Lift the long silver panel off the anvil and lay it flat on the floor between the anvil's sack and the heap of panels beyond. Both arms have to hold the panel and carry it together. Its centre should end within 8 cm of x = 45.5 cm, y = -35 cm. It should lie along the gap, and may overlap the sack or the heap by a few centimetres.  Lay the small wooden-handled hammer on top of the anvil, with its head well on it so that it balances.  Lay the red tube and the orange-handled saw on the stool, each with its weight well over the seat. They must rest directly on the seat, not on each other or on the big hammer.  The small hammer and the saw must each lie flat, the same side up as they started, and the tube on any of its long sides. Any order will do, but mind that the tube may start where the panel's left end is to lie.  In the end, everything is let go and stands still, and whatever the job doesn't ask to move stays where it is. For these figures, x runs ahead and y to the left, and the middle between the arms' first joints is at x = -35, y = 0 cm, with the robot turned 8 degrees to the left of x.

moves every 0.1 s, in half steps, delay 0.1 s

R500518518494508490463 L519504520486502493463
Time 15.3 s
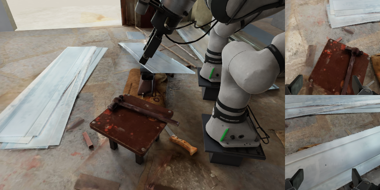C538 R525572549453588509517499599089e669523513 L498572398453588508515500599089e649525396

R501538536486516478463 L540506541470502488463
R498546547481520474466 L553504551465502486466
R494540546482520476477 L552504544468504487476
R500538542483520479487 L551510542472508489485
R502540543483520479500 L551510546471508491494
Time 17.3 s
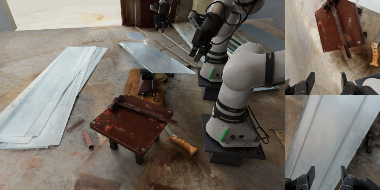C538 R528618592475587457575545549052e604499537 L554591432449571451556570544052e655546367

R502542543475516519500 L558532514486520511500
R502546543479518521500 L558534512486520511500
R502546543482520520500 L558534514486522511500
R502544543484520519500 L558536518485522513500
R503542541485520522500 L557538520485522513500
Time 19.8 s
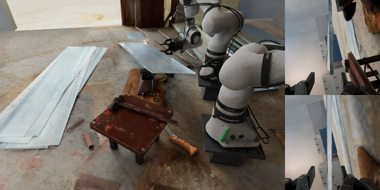C538 R534664633402506483510597477052e584555595 L572627470400506506504597475052e659569361

R500510509499504506500 L491506514500504504500
R502510510499504506500 L493508510500504504500
R501506507 L495506506
R498502504 L498504504
hold
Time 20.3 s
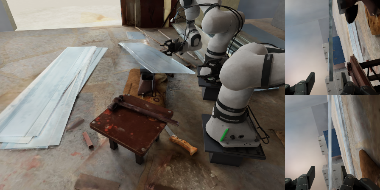C538 R534666635401502485506597476052e585558597 L570628472400503509501597475052e660573362

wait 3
R478500496 L481502502
R455502492 L461504504
R443504491 L451504506
R454502494 L460504505
R472500498 L474504503
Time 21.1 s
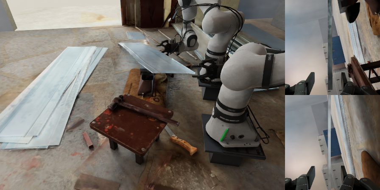C538 R524667633401502484506597476052e582558596 L563628473400503509501597475052e661574364

R480500500 L478504501
R479502497 L482502500
R479500497 L484502501e505494513
R483500499 L486502502e505492513
R487500499 L487502500
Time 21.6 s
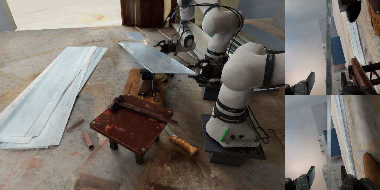C538 R519667632401502484505597476052e580557595 L558629474400503509501597475052e662575366

R487500499 L487502499
R489500499 L491502500
R491500500500500500460 L494502499500500500460
R496500500500500500460 L494502499500500500460
R497502501500500500460 L496502500500500500460
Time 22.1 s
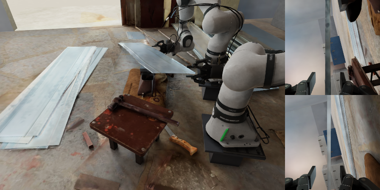C538 R517666632401502484505597476039e580557594 L556629474400503508501597475040e663575368

R499502502500500500461 L497500501500500500461
R499502502500500500472 L500500500500500500470
R499502502500500500482 L500500500500500500479
R499502502500500500493 L500500500500500500489
R500504500 L500500500500500500494
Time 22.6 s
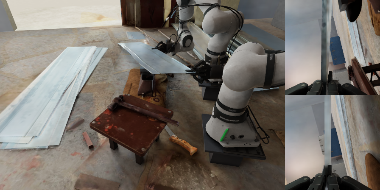C538 R517666632401501484505597476004e579555593 L556629474400503509501597476007e663575368

R500504500 L500500500500500500494
R500504500 L500500500500500500494
R500504500
R500504500
R500504500
R500504500
R500504500
R486468507502500496496 L485472504501500498494
R472432513504500495496 L470442508504500495494
R450426521506500492496 L448450513507498494494
R442436524508500497496 L441482512507498494494
R440462529507502499496 L439516513506494496495
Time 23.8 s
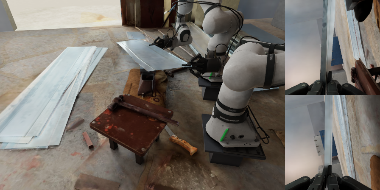C538 R508657635402509483512597480005e577547589 L547622476401507508505598479006e665574374

R443470531507502499496 L435522516506492496495
R444468529508502497496 L435524511508490493495e521506601
R444462525509502495496 L434520509507490490495e514496602
R449464518508502493496 L433514502506490487495
R452464513509502491496 L433512497506490487495
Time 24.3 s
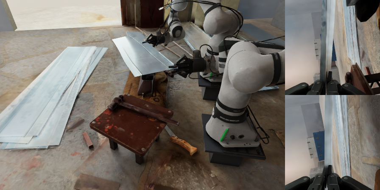C538 R495655640403519484521597486005e572543584 L530627479401514501514598486006e668576397

R454462509510502489496 L432510495505492485495
R455462507508504488496 L431508492506492483495
R458460505509504486496 L432508490505492480495
R461460504509504486496 L433508488505492480495
R462460502509504485496 L433510486504492478495
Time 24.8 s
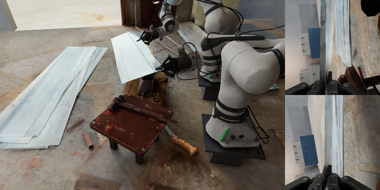C538 R484651642407535488536593493005e567536576 L512629477404529495529595492006e663568423

R461462497508502484496 L434508485504492478495
R460464497508502484496 L434510485504492478495
R460462497508502484496 L434510485504494478495
R462462496509504482496 L434514485502496477495
R461464495509504482496 L434514485503494475495
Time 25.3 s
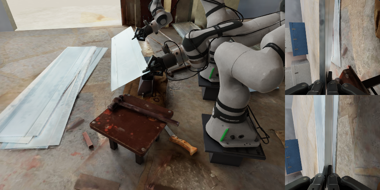C538 R474647640416554494554584498005e562529566 L495631473412547491548588497006e646552447

R459466494508502484496 L434518485502494477495
R459470494507502486496 L436518485503496479495
R461472493507502486496 L436522485502496481495
R460470490507502486496 L437522484500496482495
R461474493507502486496 L438524486500496482495
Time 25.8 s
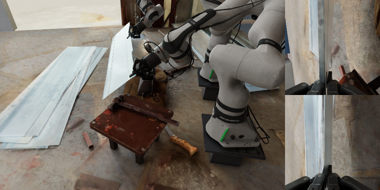C538 R464644637426568500568573501005e557527558 L478636469423562488563578501006e618535460

R462476491506504487496 L438524486501498483495
R462482491505504489496 L438526486501498485495
R460484490504504491496 L436526485500498487495
R462486491503502493496 L439526489499498488495
R465486490503504493496 L439526489499500488495
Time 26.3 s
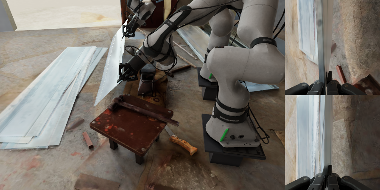C538 R454643634435576507576565501005e552529551 L462641465431571486572570502006e592528462

R466488488503504495496 L438524486498500490495
R464488487503504495496 L436524485498500490495
R466492488502504496496 L437524488497502492495
R468492489501504498496 L437522488498502495495
R468494487500504500496 L437522488498502495495
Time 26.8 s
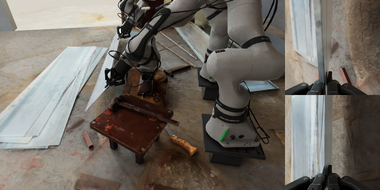C538 R446645630440579511580560498005e547533547 L445647460436575485576565499006e571529461

R470496488501504498496 L437526488497504496495
R470502488501504498496 L436530490499504497495
R468504487501504498495 L437534488500504496495
R480498495 L464522496
R484500497500502500496 L470520499
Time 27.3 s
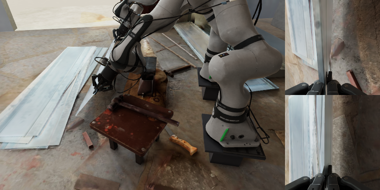C538 R440650626443581515581558495005e543538545 L430653457438577487578563496006e554533458

R486502498 L476524500501502498495
R482508496502502501496 L469532496
R485500495 L476520495
R489496499 L488514501
R495498506 L497516507501502498495
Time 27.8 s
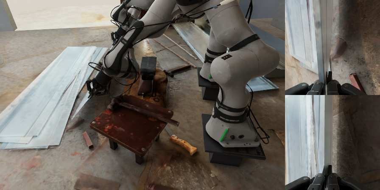C538 R437653625444581516582557494005e540542544 L425658456438577487578562495006e547537456

R494504504 L494522504
R489502499 L491518500
R490494502 L493512501
R494494504501500503495 L496512505
R494496504 L496514505
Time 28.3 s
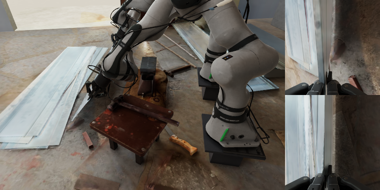C538 R437658625444582516582557494005e539544544 L424663456439578488579561494006e544540456

R490496502 L493514501
R490490502 L495508502
R494486504 L498502504
R494484504
R494484504
